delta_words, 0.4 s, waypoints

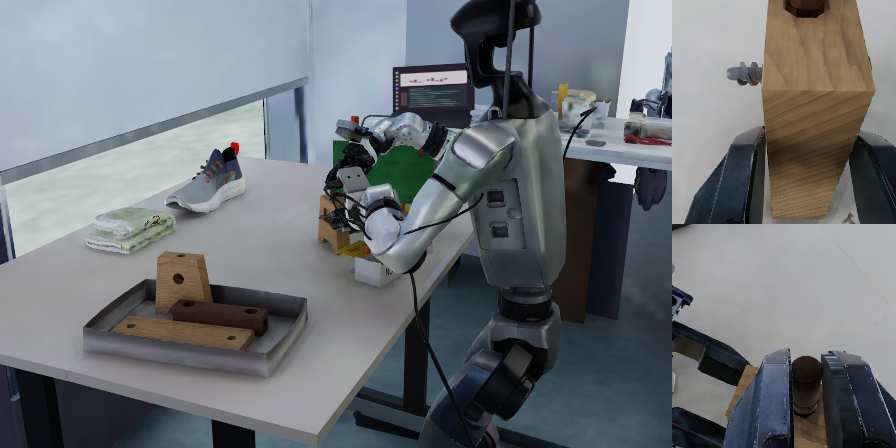R -8 415 1436, -64 46 -61, -69 0 72, 11. L 8 488 1408, -39 46 80, 90 -1 45, 28. Camera 549, 0 33 94, 100 0 0

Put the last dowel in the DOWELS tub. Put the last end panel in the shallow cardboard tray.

R right 151 down 25 away 4 tipaway 2 ccw 11 tipright 5 close 11 L left 3 near 1 tipnear 1 close 28
